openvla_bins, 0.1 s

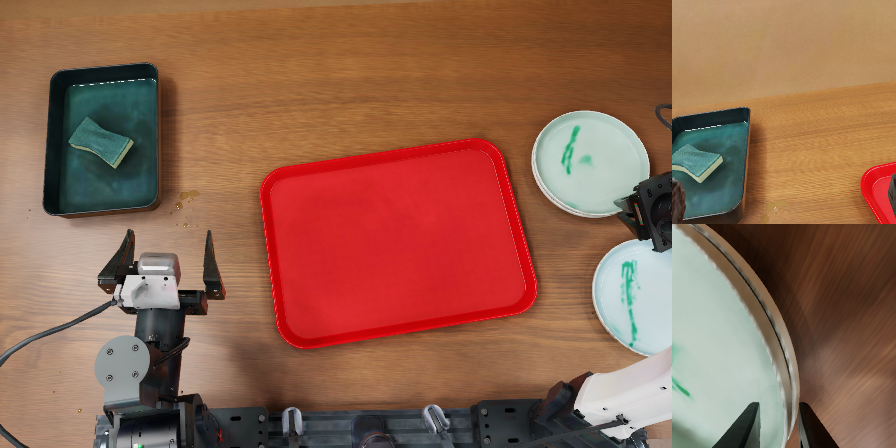R 453 -24 887, -18 -9 98, 37 91 16, 20. L -214 23 731, 0 -92 38, 100 3 7, 97. Camera 888, -1 -30 -95

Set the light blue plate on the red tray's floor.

128 128 128 127 128 128 56 128 128 128 128 128 128 255
